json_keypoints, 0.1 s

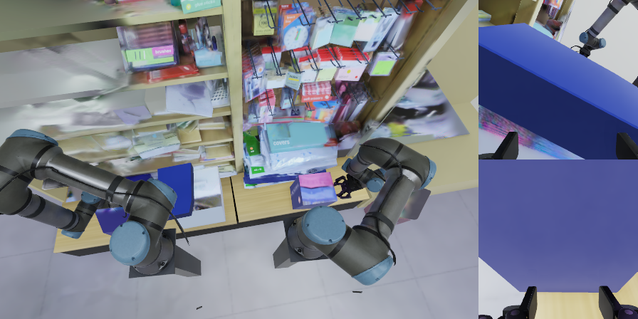R 339 -630 344, 2 73 -68, 100 -1 1, 60. L 319 379 589, 12 -96 -25, -87 -22 45, 88. Camera -154 -39 1804, 47 -2 -88, -9 -100 -2
{"right": {"points": [336.5, -718.3, 425.7, 298.7, -629.7, 343.7, 378.8, -630.8, 344.7]}, "left": {"points": [305.3, 494.7, 619.3, 272.7, 367.4, 613.1, 366.0, 391.3, 565.1]}}

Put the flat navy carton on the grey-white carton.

{"right": {"points": [336.3, -718.1, 425.6, 298.5, -629.6, 343.5, 378.7, -630.6, 344.7]}, "left": {"points": [311.1, 493.5, 627.6, 271.0, 371.1, 601.2, 374.4, 389.4, 578.1]}}
